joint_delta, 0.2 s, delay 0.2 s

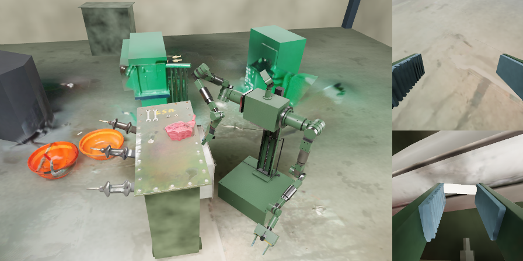R joints 34 87 -35 -100 107 76 -40, 482 -245 -62, 21 -36 -91, 83 55 -2, 34. L joints -87 -91 96 -71 19 19 -18, 641 407 -550, 75 1 -66, -2 -100 -4, 86. Torso joints 565. Base. Head -43 36. Camera 1686 805 1218, -59 -55 -59, -68 73 0

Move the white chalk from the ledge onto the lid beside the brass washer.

R511499504494512513497466 B500500500 E501500
